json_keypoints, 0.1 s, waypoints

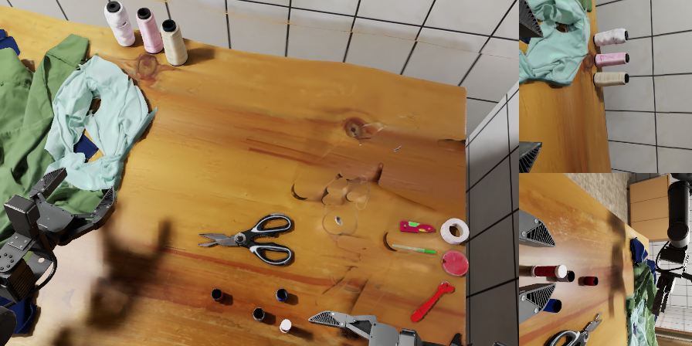R 234 -139 75, 8 93 -35, 100 -9 -1, 46. L 480 336 124, 94 -24 -26, -25 -97 -3, 108. Camera 150 -49 949, 41 5 -91, 12 -99 0
{"right": {"points": [224.5, -251.0, 116.2, 201.7, -135.9, 75.0, 267.0, -141.9, 74.3]}, "left": {"points": [368.0, 364.6, 155.6, 464.1, 274.3, 122.2, 496.5, 398.0, 126.2]}}

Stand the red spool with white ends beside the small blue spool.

{"right": {"points": [226.4, -262.7, 135.8, 203.6, -147.6, 94.5, 269.4, -153.5, 94.5]}, "left": {"points": [367.6, 364.7, 155.6, 463.8, 274.6, 122.0, 496.0, 398.4, 126.1]}}
